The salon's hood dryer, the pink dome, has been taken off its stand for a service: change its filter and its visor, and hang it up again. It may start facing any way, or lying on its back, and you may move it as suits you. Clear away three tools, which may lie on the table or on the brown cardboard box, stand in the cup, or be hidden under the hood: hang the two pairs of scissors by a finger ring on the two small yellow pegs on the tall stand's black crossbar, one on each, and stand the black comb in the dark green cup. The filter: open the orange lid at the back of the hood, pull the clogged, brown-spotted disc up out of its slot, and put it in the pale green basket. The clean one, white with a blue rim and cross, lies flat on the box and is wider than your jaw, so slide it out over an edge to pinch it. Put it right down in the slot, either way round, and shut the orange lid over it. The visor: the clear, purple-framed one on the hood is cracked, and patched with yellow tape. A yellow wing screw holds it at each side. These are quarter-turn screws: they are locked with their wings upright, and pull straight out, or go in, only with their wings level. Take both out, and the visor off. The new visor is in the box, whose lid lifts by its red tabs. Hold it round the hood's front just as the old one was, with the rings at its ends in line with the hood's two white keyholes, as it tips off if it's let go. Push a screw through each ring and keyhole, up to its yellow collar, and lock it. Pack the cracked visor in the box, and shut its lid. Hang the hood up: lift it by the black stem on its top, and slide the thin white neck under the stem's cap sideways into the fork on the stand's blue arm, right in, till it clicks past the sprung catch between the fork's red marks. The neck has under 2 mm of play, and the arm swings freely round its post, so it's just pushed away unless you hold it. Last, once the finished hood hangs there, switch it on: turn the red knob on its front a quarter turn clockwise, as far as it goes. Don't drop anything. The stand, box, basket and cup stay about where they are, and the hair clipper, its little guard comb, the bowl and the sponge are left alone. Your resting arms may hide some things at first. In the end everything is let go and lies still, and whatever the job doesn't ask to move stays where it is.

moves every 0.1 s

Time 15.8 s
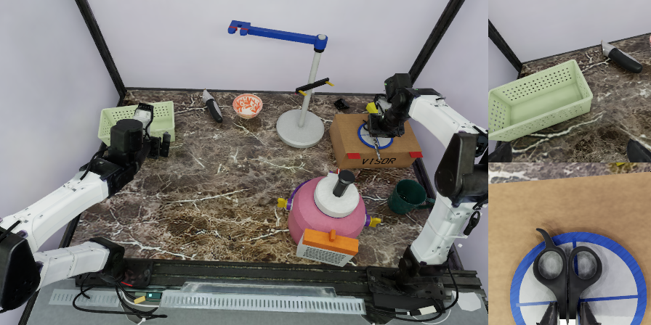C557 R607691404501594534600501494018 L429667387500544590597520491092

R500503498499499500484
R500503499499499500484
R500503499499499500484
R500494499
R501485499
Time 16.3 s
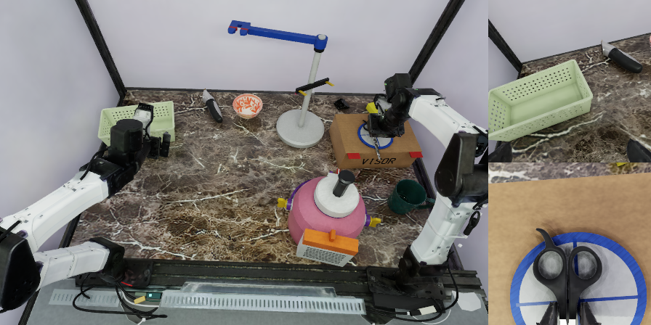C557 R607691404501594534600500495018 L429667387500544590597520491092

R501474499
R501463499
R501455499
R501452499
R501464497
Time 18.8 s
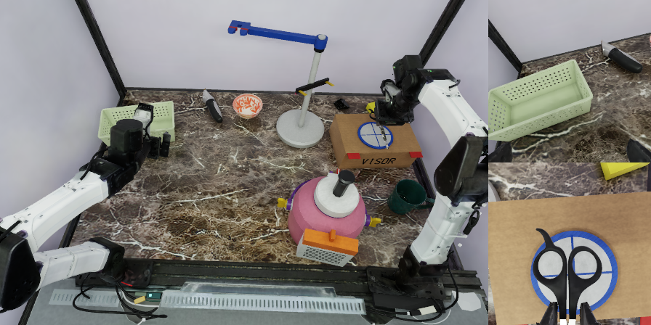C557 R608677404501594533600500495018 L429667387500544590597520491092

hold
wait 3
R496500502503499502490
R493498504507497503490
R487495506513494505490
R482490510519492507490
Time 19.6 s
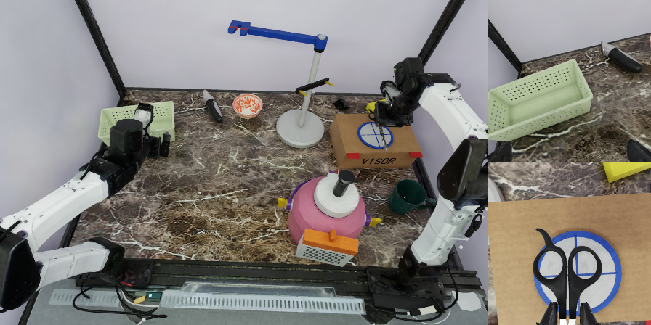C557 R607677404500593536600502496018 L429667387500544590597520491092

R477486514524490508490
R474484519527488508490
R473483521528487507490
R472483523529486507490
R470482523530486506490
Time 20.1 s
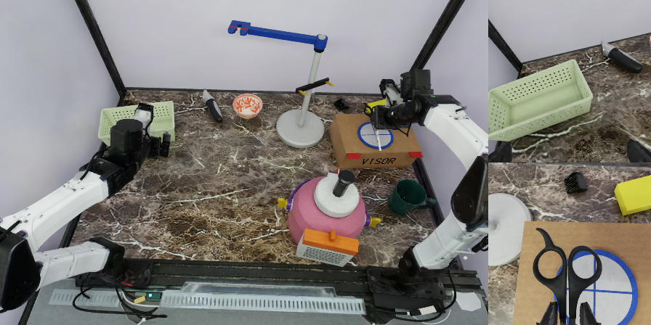C557 R601674405488579560599509508018 L429667387500544590597520491092

R469480522531485506490
R469477521531485505490
R469474521532485505490
R470472520533485504490
R470472518533485504490
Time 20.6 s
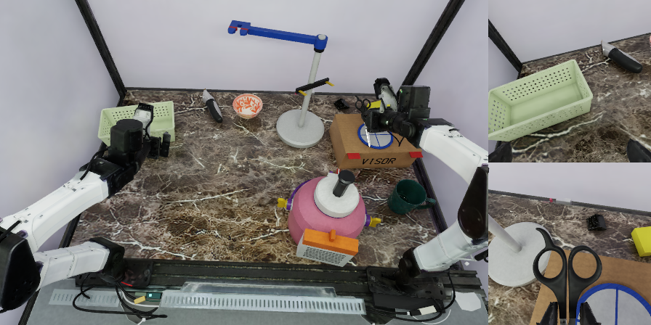C557 R594672409475558578597509524017 L429667387500544590597520490092

R470471515533485503490
R470470514534485502490
R470468513535485502490
R470468511536486501490
R471470511535487500490
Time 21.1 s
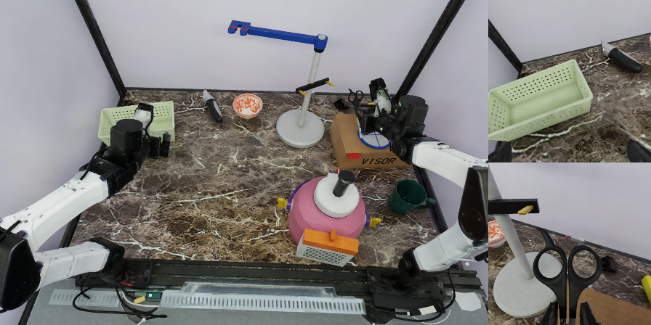C557 R587666412463530588592499539017 L429667387500544590597520490092

R472477511534487500490
R474484510530489499490
R478488509528490499490
R480489507524492499490
R482490507521493499490
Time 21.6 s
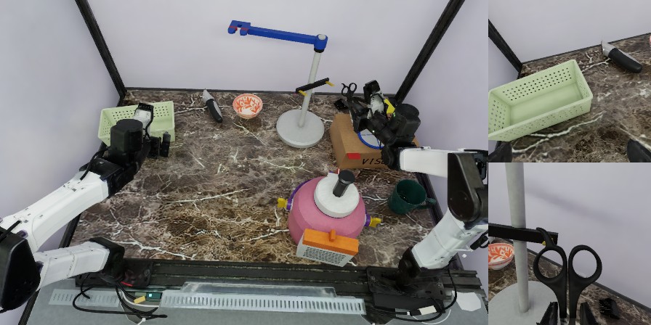C557 R582663416456507589588487545017 L429667387500544590597520490092

R484494507515495499490
R485498508510496499490
R486500509507497499490
R486499510505498499490
R487498512505498500490
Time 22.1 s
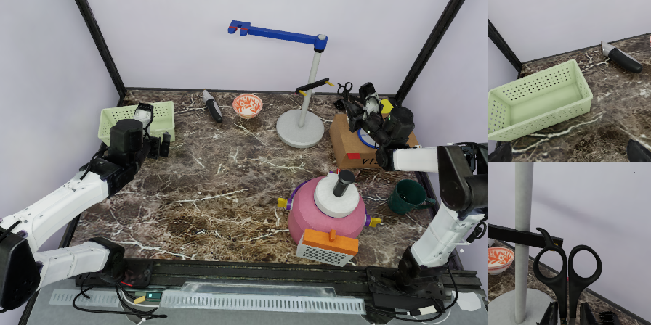C557 R579663419453499588587482546017 L429667387500544590597520490092

R487497512505498500490
R488499512504498500490
R490500509504499500490
R491498507504499500490
R492498505504499500490
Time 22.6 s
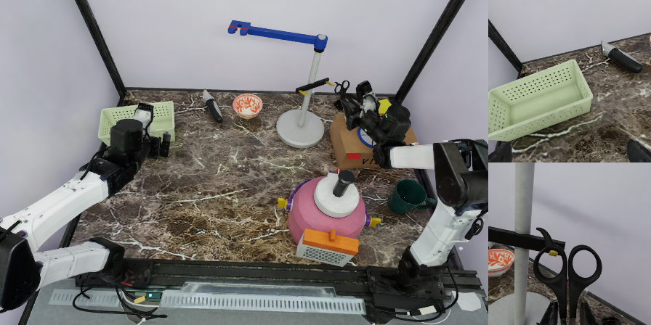C557 R578663421452499588586482547017 L429667387500544590597520490092

R493497505504499500490
R493497505504499500490
R493498505504499500490
R494498505503499500490
R496498503
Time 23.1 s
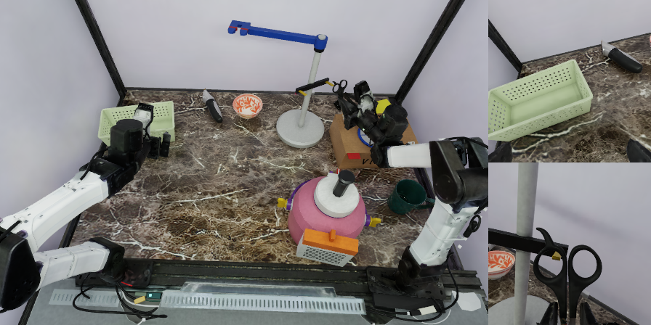C557 R576663422451497587586481547017 L429667387500544590597520490092

R499498501
R500498500
hold
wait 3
R500504503
R499507506
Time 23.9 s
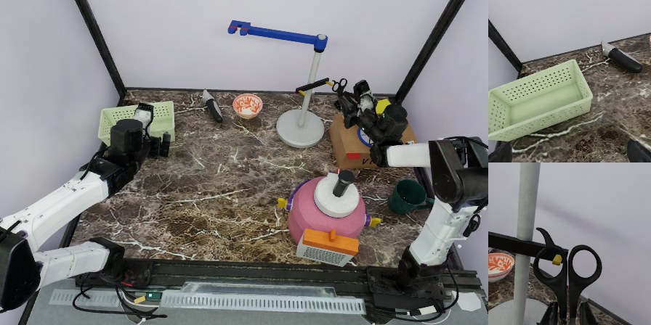C557 R576663422451495587586480547017 L429667387500544590597520490092

R498508510
R496508513
R495505513
R495503512
R496502510
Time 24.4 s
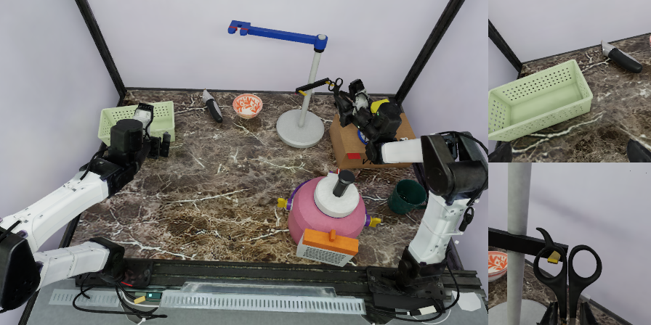C557 R574666427451496587586480548017 L429667387500544590597520490092

R498501507
R498501507
R498502507
R497503508
R497504508
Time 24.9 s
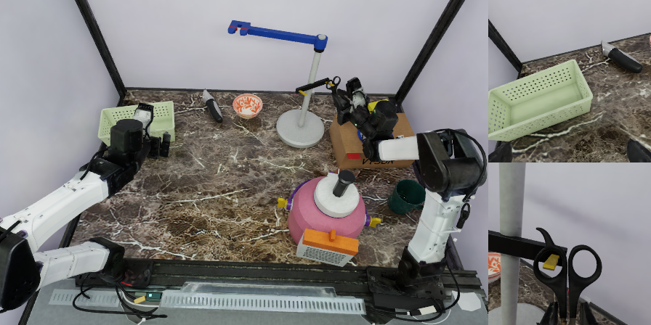C557 R573667430451496587586480547017 L429667387500544590597520490092

R498503505
R499501503
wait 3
R501501501
R501503500
R501503500
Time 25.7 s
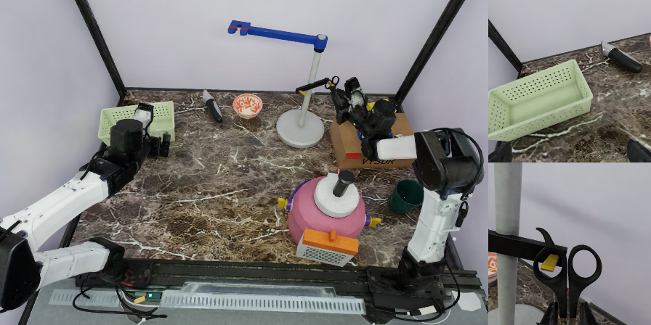C557 R572667431451496587586480547017 L429667387500544590597520490092

R501502499
R501501499500500500522
R501500499500500500522
R501500499500500500520
hold
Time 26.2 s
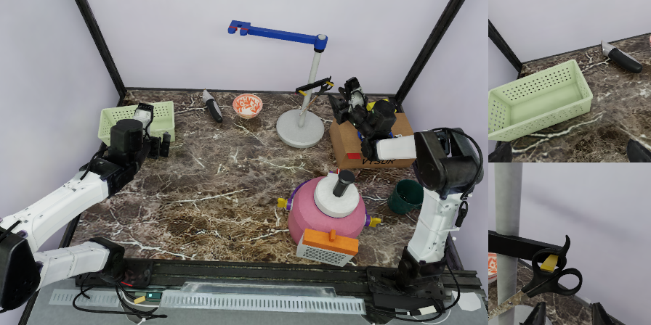C557 R572667431451495587586480547037 L429667387500544590597520490092

R501502499
R501503499
R506501489
R512500478
R518498466
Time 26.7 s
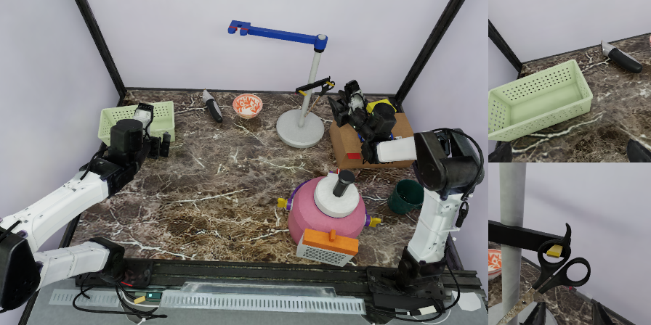C557 R573670428451498587586481547037 L429667387500544590597520490092

R522489458
R522479459502498497500
R518478461501496494500
R512483458497491489506
R508494453491488484506
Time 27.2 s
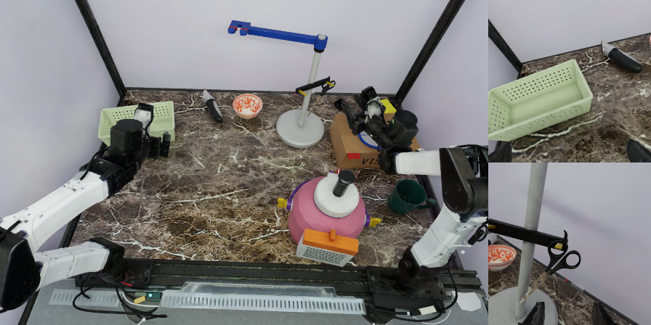C557 R580662416451497587585476547039 L429667387500544590597520490092

R504506460488489486500
R501513457486487486505
R498522454484486486505
R499527451483486486500
R499521446484485488505
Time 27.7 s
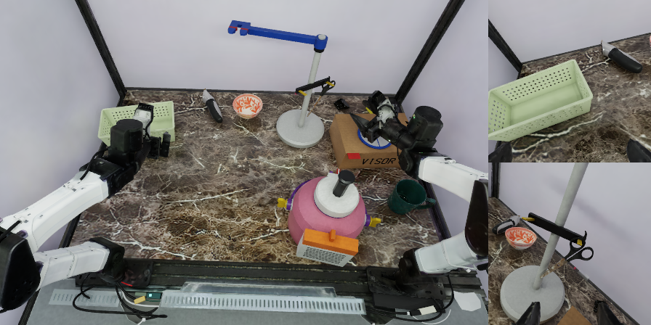C557 R582656400441512580573464559047 L429667387500544590597520490092

R498517443485484489505
R497519441484484490500
R497520439484484492505
R495519439484484493505
R495517438484483494500
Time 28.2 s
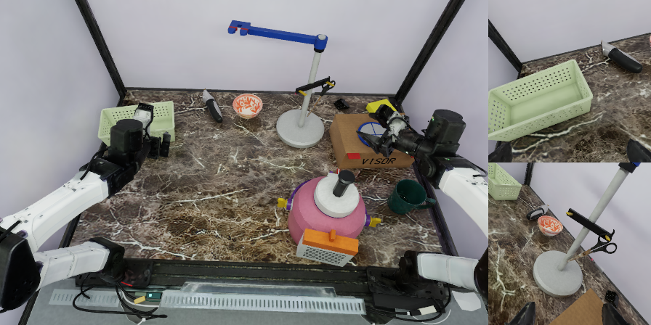C557 R582654382433525570559461571055 L429667387500544590597520490092

R495517451486486497500
R495512451487487499505
R494506450488487500505
R494500443489486500500
R494497452491488501500
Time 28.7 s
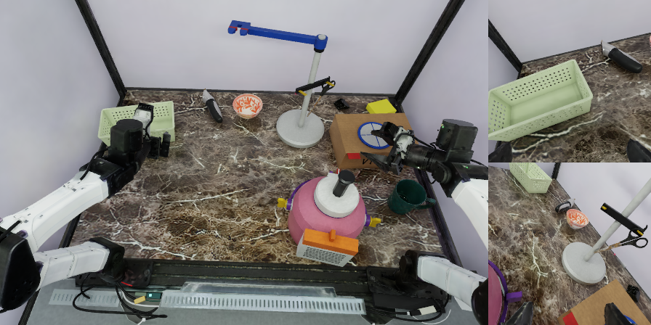C557 R581655367427534559548463580059 L429667387500544590597520490092

R493498450490488503500
R491501448488488504500
R491501442487488505500
R491498451489489505500
R489497449488488508500
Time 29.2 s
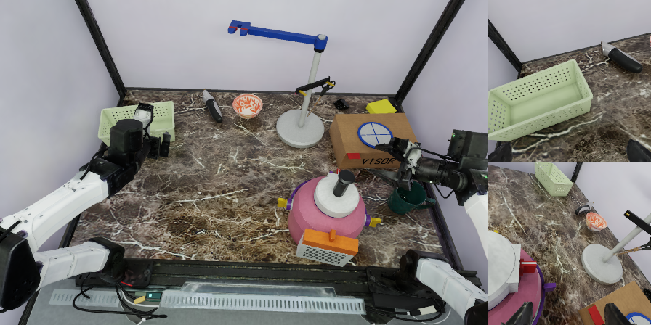C557 R580653353422537551540466585059 L429667387500544590597520490092

R487498447485488510500
R486497442483487512500
R482496443481485516500
R480494447480484518500
R481495458481487517500
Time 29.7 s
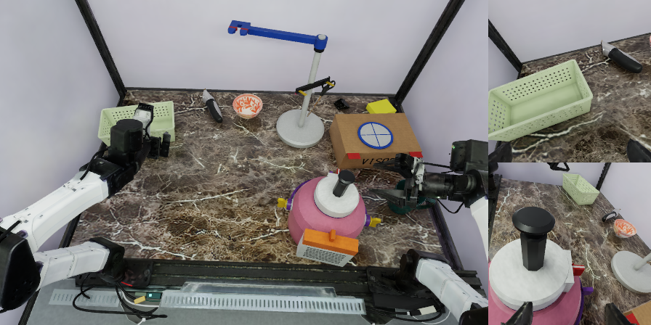C557 R576654339414537535530480593059 L429667387500544590597520490092

R481495468481488517500
R480494476482489517500
R483493481485491516500
R483495485487494513500
R485497489488498511500
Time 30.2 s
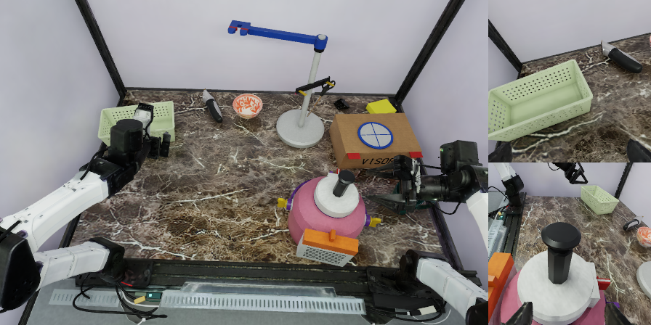C557 R571653335408532524522491597059 L429667387500544590597520490092

R485499490488498510500
R488499493490499508500
R490500496490500507500
R490504497489500506500
R489506496490500505500
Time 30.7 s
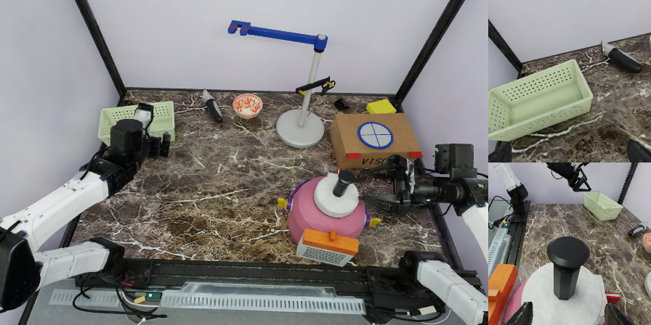C557 R567653334406527522521493598059 L429667387500544590597520490092

R492506497490500504500
R495505497491501503500
R498506498491501503500
R499508497490500502500
R499509495490499502500
